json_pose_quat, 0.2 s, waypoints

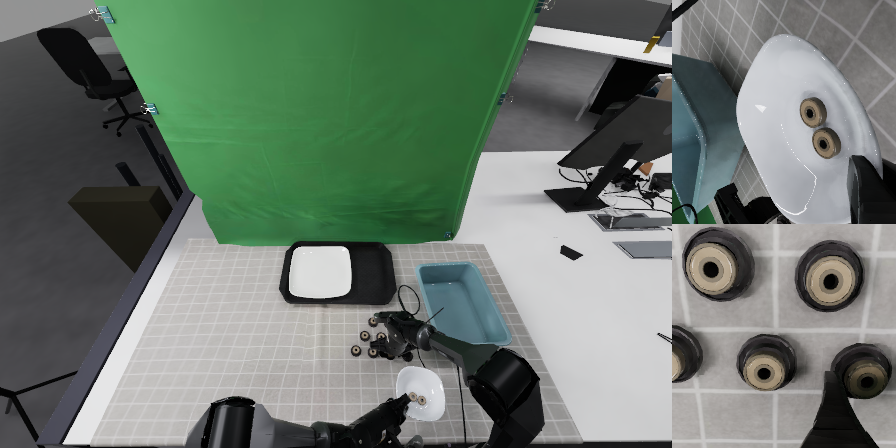R 262 -126 26, 5 -2 -100, 1 -100 2, 38. L 107 -124 84, 40 -63 -66, -37 55 -75, 3. Camera -48 33 923, 69 1 -72, 0 -100 -2
{"right": {"position": [0.262, -0.126, 0.026], "rotation": [0.008, 1.000, 0.005, 0.023], "gripper": 0.038}, "left": {"position": [0.107, -0.124, 0.084], "rotation": [0.108, -0.262, 0.874, -0.395], "gripper": 0.003}}

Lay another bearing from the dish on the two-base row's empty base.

{"right": {"position": [0.263, -0.124, 0.052], "rotation": [0.006, 0.998, -0.062, 0.014], "gripper": 0.028}, "left": {"position": [0.107, -0.123, 0.083], "rotation": [0.107, -0.263, 0.874, -0.395], "gripper": 0.000}}
